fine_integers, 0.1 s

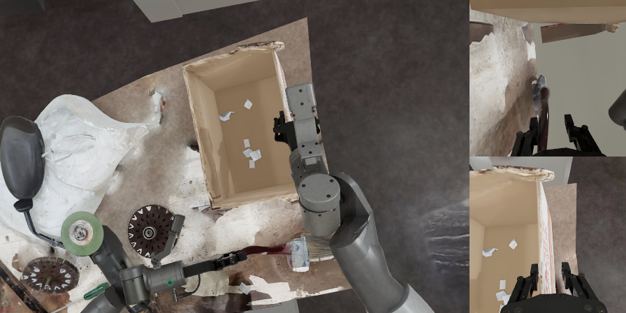R 530 -343 181, 70 -1 -72, -2 -100 0, 32. L 246 -160 76, 6 -98 -19, 3 -19 98, 37. Camera 401 -294 875, 10 12 -99, -20 -97 -14
53012,-34258,18064,29064,-247,11839,3219,24620,-16020,7580,17630,698,257,3739

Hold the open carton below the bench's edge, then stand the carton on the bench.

52890,-34273,17928,29101,-240,11720,4510,24629,-16004,7480,17636,703,253,4496
